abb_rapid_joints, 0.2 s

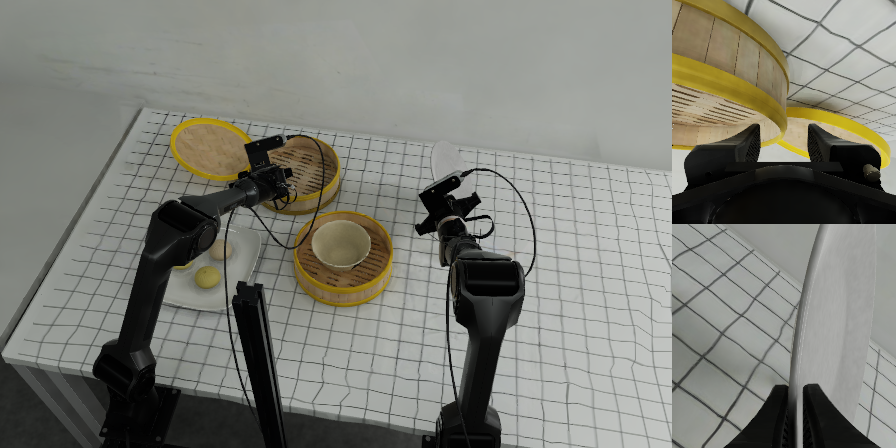R joints 7 108 -56 1 -26 -34, 513 -221 139, 92 13 -37, 33 -78 54, 4. L joints -24 129 -98 57 46 -91, 551 214 81, 63 39 -67, -52 85 0, 40. Camera -411 -153 1137, 63 11 -77, 18 -98 0
T_ROB_R: MoveAbsJ [7.4,107.9,-56.3,0.8,-26.4,-34.4], vmax, fine, tool0;
T_ROB_R: g_MoveTo 4.4;
T_ROB_L: MoveAbsJ [-24.1,128.9,-97.5,57.4,45.6,-90.8], vmax, fine, tool0;
T_ROB_L: g_MoveTo 40.1;

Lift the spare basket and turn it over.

T_ROB_R: MoveAbsJ [12.5,100.9,-51.6,-0.6,-30.7,-8.3], vmax, fine, tool0;
T_ROB_R: g_MoveTo 0.0;
T_ROB_L: g_MoveTo 39.5;
